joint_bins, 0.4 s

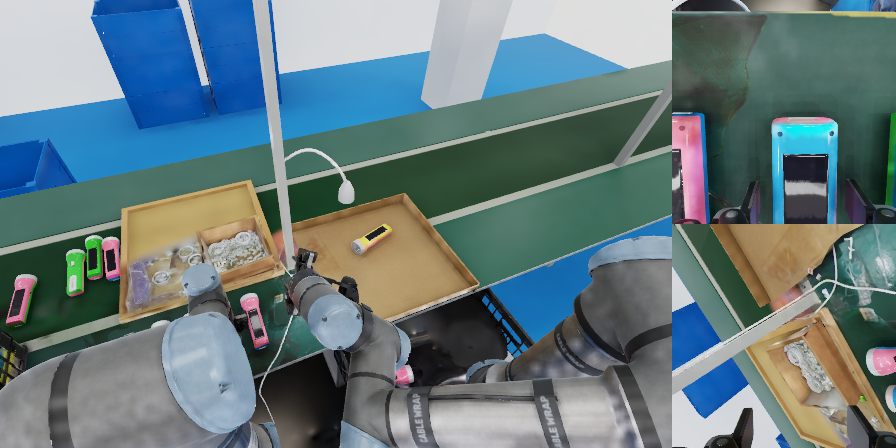R joints -11 -82 -130 -21 47 -197, 403 94 288, 76 29 -58, -65 29 -70, 66. L joints -71 -89 -143 -34 91 -182, 374 295 27, 6 3 -100, -36 93 1, 60. Camera -98 24 962, 70 -4 -72, -4 -100 1

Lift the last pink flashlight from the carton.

128 128 128 128 128 128 192 128 135 131 118 128 128 174
